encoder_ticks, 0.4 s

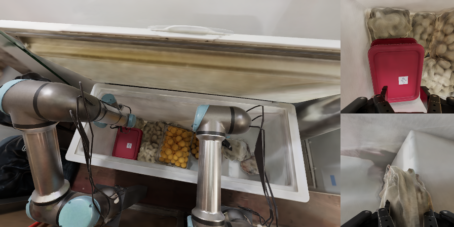R joints 92 -7 88 -112 -147 56, 407 -368 300, -44 -85 -28, 0 31 -95, 46. L joints 89 -39 116 -151 -90 -179, 441 420 400, -28 0 -96, -3 -100 1, 60. Camera 182 -47 1456, 36 12 -92, 15 -99 -7
3097,1970,3055,772,378,2684,46,3058,1601,3372,332,1024,6,60

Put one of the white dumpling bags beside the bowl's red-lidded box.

3109,1933,3080,790,390,2692,7,3058,1601,3372,332,1024,6,60
